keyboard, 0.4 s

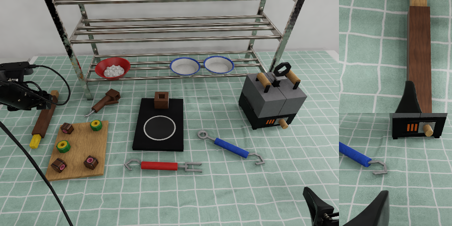R 324 413 176, -2 40 92, 100 -5 5, 100. L -402 451 464, -6 86 51, 100 2 9, 50. Camera 528, 0 72 69, 100 1 0

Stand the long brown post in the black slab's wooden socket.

L> a5 f10 w5 k1 x1
